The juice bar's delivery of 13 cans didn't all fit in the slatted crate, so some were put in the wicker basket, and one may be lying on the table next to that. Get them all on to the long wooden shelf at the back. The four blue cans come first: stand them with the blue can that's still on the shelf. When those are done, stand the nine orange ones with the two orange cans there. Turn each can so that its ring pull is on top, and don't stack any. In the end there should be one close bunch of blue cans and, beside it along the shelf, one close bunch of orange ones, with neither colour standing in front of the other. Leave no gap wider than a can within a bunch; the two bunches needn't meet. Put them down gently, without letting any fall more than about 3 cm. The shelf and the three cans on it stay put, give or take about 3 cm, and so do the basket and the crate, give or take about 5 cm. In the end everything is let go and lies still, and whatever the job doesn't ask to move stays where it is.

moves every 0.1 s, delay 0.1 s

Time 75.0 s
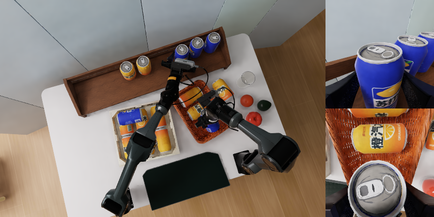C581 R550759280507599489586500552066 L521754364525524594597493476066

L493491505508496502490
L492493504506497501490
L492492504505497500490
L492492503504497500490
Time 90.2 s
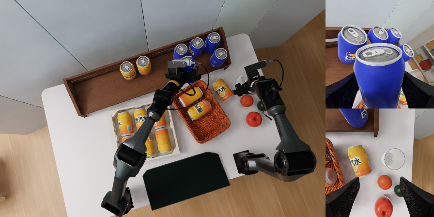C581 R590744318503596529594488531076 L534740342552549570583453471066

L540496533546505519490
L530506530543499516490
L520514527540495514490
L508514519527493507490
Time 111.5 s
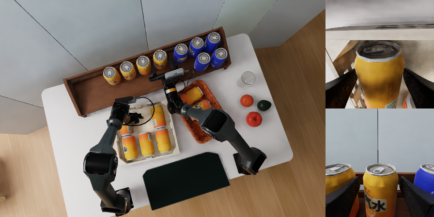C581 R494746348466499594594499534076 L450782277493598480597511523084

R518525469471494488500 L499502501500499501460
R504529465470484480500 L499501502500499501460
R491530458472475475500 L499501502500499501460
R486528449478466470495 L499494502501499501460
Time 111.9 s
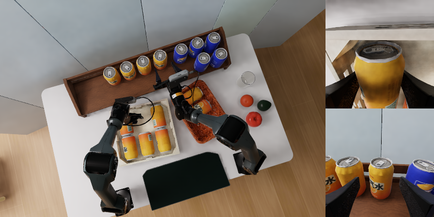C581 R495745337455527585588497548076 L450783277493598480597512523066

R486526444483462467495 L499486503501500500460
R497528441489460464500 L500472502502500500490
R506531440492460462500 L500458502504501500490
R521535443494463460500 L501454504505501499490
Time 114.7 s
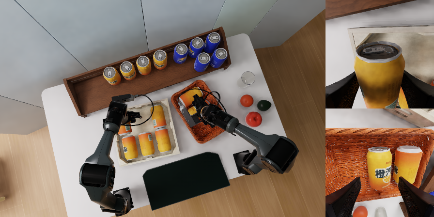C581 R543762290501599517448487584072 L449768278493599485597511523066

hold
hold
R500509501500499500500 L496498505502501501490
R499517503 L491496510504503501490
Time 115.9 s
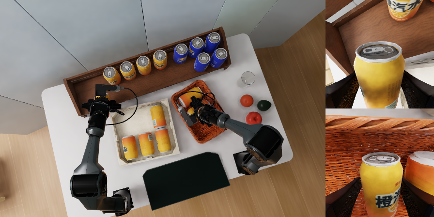C581 R543780291502599515446488584072 L422751301474592528596527500066

R499501503501500501460 L445433542530519522490
R499501503501500501460 L449430539532519522490
R499494502501500500460 L465436532534518516490
R498486503501500500460 L480444526535517510490
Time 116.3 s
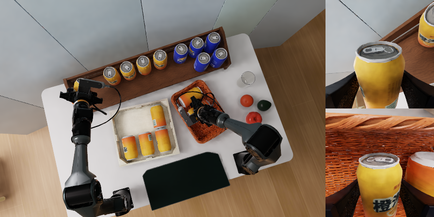C581 R543780291502599515446488584066 L406735312465575557589546494066

R499472503501500500460 L501463520535513497490
R498458503 L515477516534510486490
R495454504503499503490 L525492513532506475490
R492458505503499504490 L528500511531502467490
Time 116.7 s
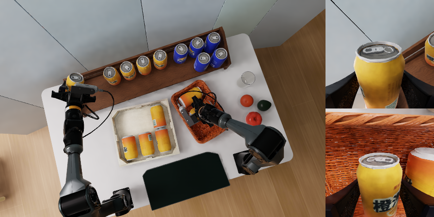C581 R545773291505599514447491584066 L406728317478551583591541499066

R492471504503499503490 L526510517530499465490
R492481504503499503490 L524519524529498466490
R493486505503499503490 L517528529526496476490
R492487505503499503490 L514533532524495485490
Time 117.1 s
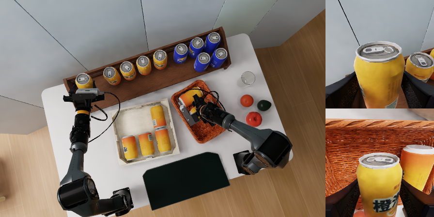C581 R545769291504599514447490584066 L414739323490535593600505509066

R492487505503499503490 L509529527519495494490
R492487505503499503490 L504523520516495499490
R493489505503499503490 L500510514513496501490
R495493503502499502490 L498499510512498502490
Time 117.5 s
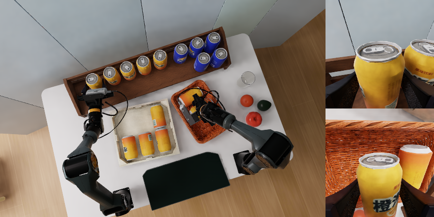C581 R544767291503599515447489584066 L418754328488528595599498513066

R497496501 L497492507511499502490
L498494505508499501490
L498494504506499501490
L498493503505500501490
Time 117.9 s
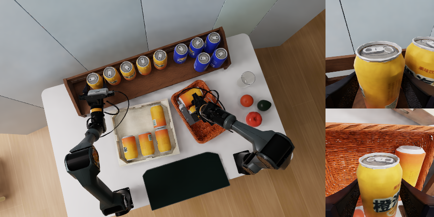C581 R543766292502599516446487583066 L417755329486522597599498514066

L498493503505500501490
L498493502505500501490
L498493502505500501490
L498493502505500500490
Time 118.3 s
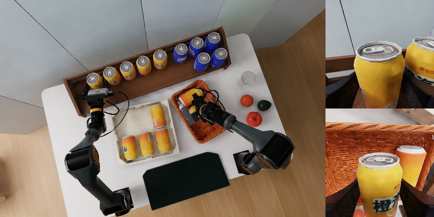C581 R543766292502599516446487583066 L417755330486521597599499514066

L498494502504500500490
L498494502503499500490
L499494501
L499494501
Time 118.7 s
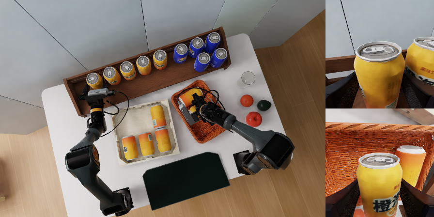C581 R543766292502599516446487583066 L417755330486520597599499514066

L500495501
L500496501
L500496501
L500497500
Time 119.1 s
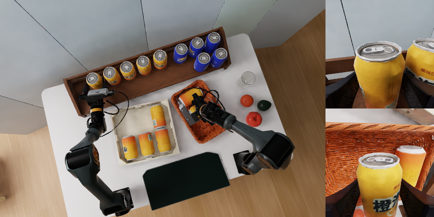C581 R543766292502599516446487583066 L417754330486518597599498515066

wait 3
L501501500
L501503501
L501503501500500500514
L501504501500500500511
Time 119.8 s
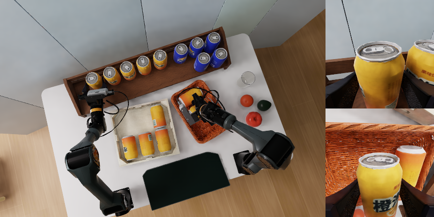C581 R543766292502599516446487583066 L417754330486518597599498515066

L501505500499500500509
L501514498496500499500
L503520490492501499500
L504521484491501498500
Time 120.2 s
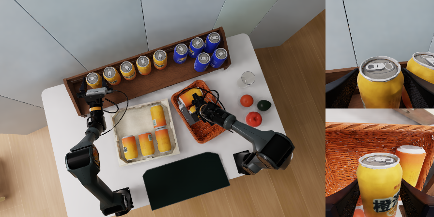C581 R543766292502599516446487583066 L416749331485511598599499515076

L505515473490500498500
L506510464489499498500
L509517459480497497500
L511528457472495497500
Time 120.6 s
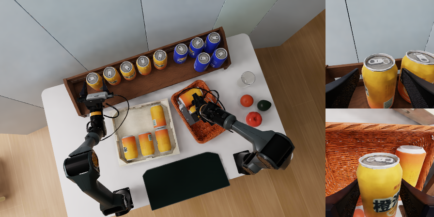C581 R543766292502599516446487583066 L418747324485515598599498516076

L526542456463500497500
L540552455458505498500
L556551454458514500500
L566547454460520502500
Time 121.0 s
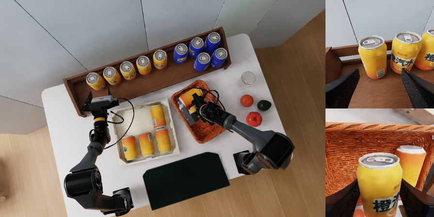C581 R543766292502599516446487583066 L426752313485544588599501516076

L571540452464526505500
L572535451467531507500
L571529449471535509500
L568525447473537511500
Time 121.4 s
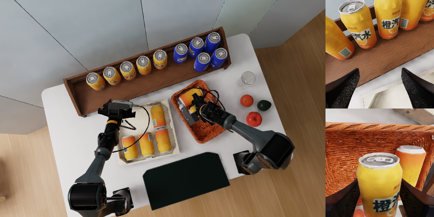C581 R543766292502599516446487583066 L453759300507573568598508481076

R495498505502500502490 L563519448477540515500
R491496510504499503490 L558514448480543516500
R477488524510497508490 L551512449484544517500
R464482536516496512490 L545511450486545518500
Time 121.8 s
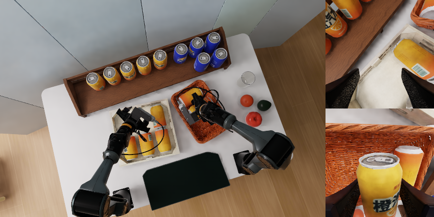C581 R541764294499598519446484583066 L474760287522585548577516438076

R449473546522494518490 L538511452489545519500
R439467551524493521490 L532510453490546521500
R432462547523493525490 L525511455493546522500
R427458541522492527490 L519511457494546522500
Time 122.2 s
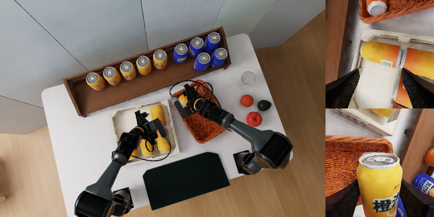C581 R524756309478589540448454572066 L488760275525591532533523409076

R423457531518492531490 L514512460495546523500
R420455523514492534490 L511513462496546523500
R418460512506493538490 L508515464497546523500
R417464504499494541490 L505517465496546524500
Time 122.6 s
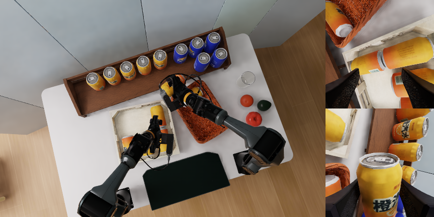C581 R500744318449569551463429560066 L495759266520595524479528406076

R423473496490496542490 L502517468497546525500
R428479491483497543490 L500517470497546525500
R438486490477498542490 L498516472498546525500
R445490491474500541490 L496516474498546525500
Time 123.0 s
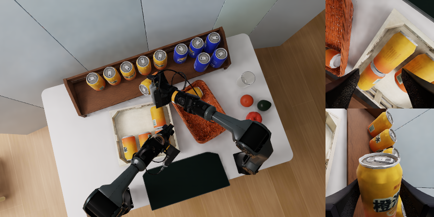C581 R480741317426552543490428569066 L499760260512597520436523427076

R455493496470502540490 L494515477498542524500
R462495500469503540490 L493514480497537523500
R470496506469505540490 L490513483497527519500
R477497511469506539490 L488512486496519516500
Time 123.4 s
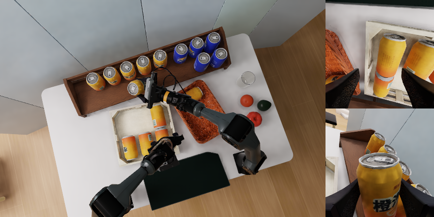C581 R464745315411532533520462590066 L503762256503598521406510467076

R485500514474506534490 L486512489496510512500
R490503515479505530490 L485512491495505510500
R495502512489503522490 L485511491495502509500
R499501509495502516490 L484511491495501509500
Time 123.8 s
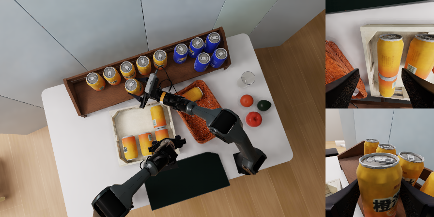C581 R460752317408519533532492594066 L503762255502598522404508475076

R500495507500501511490 L484511491495501509500
R500494505501501508490 L485511491495501509500
R501493505501501506490 L487509492496501507500
R501493504501501506490 L492506495497501504500
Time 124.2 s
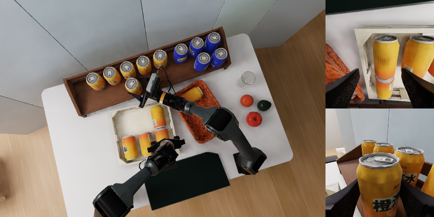C581 R459753318407513534534498594066 L501763254498598519403503475076

R501493504501501505490 L495504497
R501493503501500505490 L497503498
R501493503501500505490 L498502498
R501493503501500505490 L498501499
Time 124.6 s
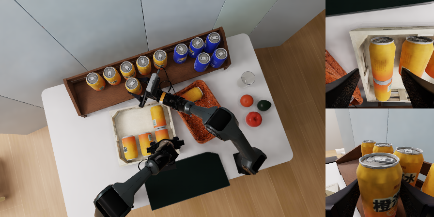C581 R459753319407512534534498594066 L499764253495598518403500476076

R501493503501500504490
R501493503501500503490
R501494502
R501494501
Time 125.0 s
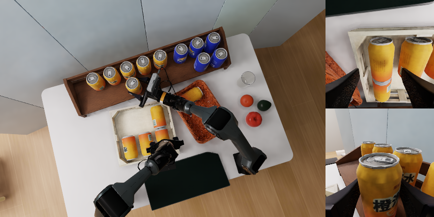C581 R459753319407510535535499594066 L499764253495598517403499476076

R500495500
R499496499
R499497499
R500498500
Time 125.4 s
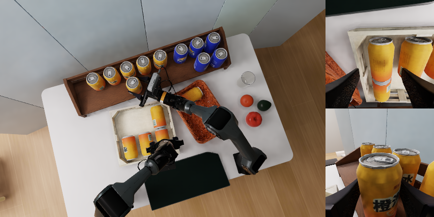C581 R460753319407509535535499594066 L499764253495598517403499476076

R500498500
R499498499
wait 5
R500500500500500500514 L500509502
R500502500500500500511 L499518503
R500502500500500500508 L499530506
R502513499498500497500 L500538508
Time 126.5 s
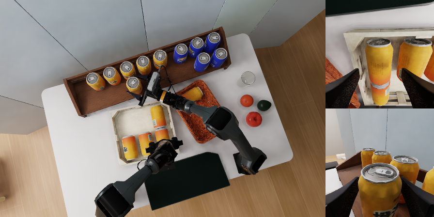C581 R459746320406501534534498594076 L498769253494599515403498476076

R508526497496501493500 L501535508
R513529495495501491500 L502529507
R524525490495501490500 L503522506
R533521488496501490500 L502520505
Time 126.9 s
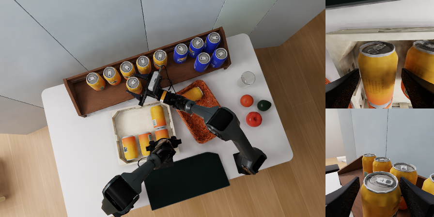C581 R461744318406501534534498594076 L498779254495599516403498476076

R540523486498499486500 L502513504
R542526484501497481500 L502507503
R538526493503499478500 L502502502500500499460
R534524502504501477500 L501502502500500500460
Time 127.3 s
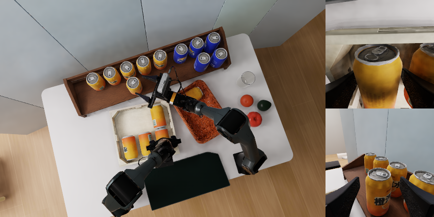C581 R472740315406507533532492594076 L498782255495599516403499476065

R534514520503508478500 L500502501500500500460
R536505534502513480500 L500502501500500500460
R539496543497518485500 L501494502500500500460
R541490550491523489500 L501486502
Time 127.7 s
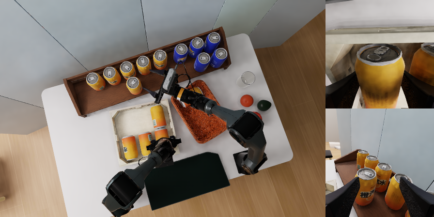C581 R481731324411514543540479589076 L498782255495599516403499476066

R540492547486524494500 L501472502
R539498541482523497500 L502458502
R531511528482517497500 L504455504
R523520518483512496500 L506459504503500497490
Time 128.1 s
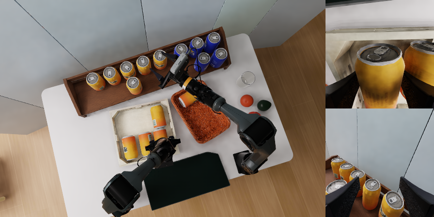C581 R491718339423516562560488579076 L496775254493599514403496475066

R515528509487507495500 L506472502502501497490
R509532503489504494500 L506481502502501497490
R507533501491502493500 L507486502502501498490
R506533501492502493500 L507487503503501497490
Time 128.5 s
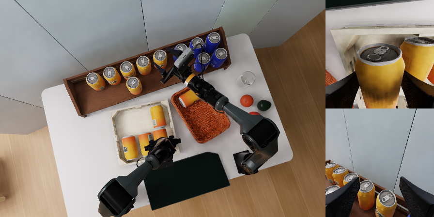C581 R493717341425518564564493577076 L496771254493599514403496475066

R506532501492502493500 L507487504503501497490
R506532500492502493500 L507488504503501497490
R505529500493501493500 L506490503502501498490
R503524500495501495500 L504493502
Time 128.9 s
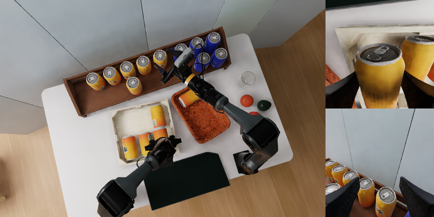C581 R494719341426521564565494576076 L497769255494599516403498476066

R502517500497500497500 L502497501
R500511499
R500505499
hold
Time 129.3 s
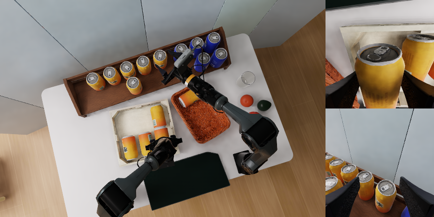C581 R495724341428527564565494576076 L498768255495599516403499476066

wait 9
L497498501500497499490
L493495503500493499490
L484490506501484498490
L475486507501476497490
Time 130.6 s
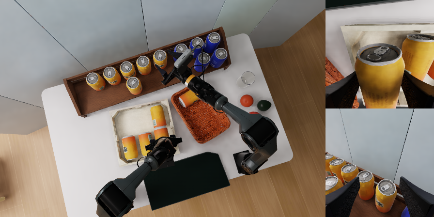C581 R495724341428526564565494576076 L497767256495599516404500471066

R498502498497501500495 L465482509502466495490
R495504497493501500495 L458481508502460494490
R489510491484503499500 L455483508503456493490
R483513485476505499500 L455485508503455493490
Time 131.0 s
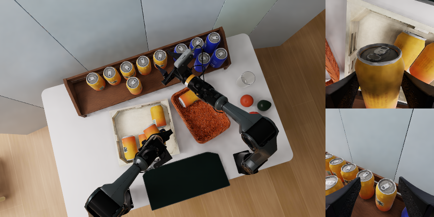C581 R495726341429530563566499575071 L486760259495598518424508435066

R478522473467507497500 L456487510505455492490
R478530465461509495500 L456488512506455492490
R484542456457511491500 L457491516508456491490
R490550449456512488500 L459493520510456490490
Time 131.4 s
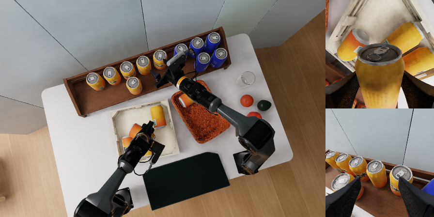C581 R488733332437556553573522564071 L472755263494598521467518407066

R496554442457512485500 L461494526513458488490
R500554436458511483500 L463495532516459487490
R503549429460510481500 L465495538518461485490
R505544424461509480500 L467495542520462483490
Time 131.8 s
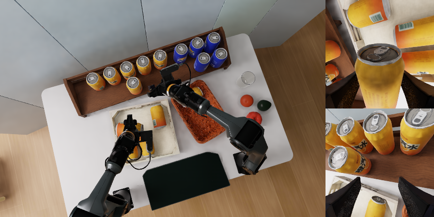C581 R488749317454582532585531543071 L461753270493595530509530405066

R507534426465507481500 L469493547523465480490
R508526430469505482500 L471492550524467479490
R506516446477503486500 L475492554526471476490
R505508459484502490500 L478492556526474474490
